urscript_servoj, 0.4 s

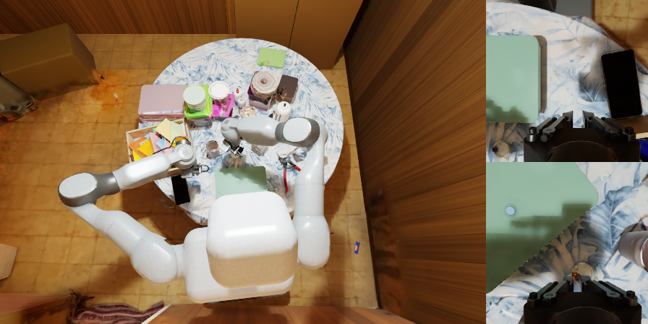R joints 40 79 -105 79 29 -7 -53, 492 -20 87, 0 -1 -100, 65 76 0, 11. L joints -37 -41 88 -113 17 -25 65, 381 181 154, -1 0 -100, 0 100 0, 16. Camera 19 -28 1360, 32 -2 -95, -10 -99 -1
servoj([0.6932, 1.3849, -1.8290, 1.3833, 0.4981, -0.1299, -0.9206]) # right
rq_move(222) # right
servoj([-0.6534, -0.7138, 1.5398, -1.9738, 0.2972, -0.4354, 1.1417]) # left
rq_move(208) # left

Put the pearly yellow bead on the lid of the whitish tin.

servoj([0.5287, 1.4187, -1.7942, 1.2121, 0.4072, -0.0729, -0.9206]) # right
rq_move(236) # right
rq_move(205) # left
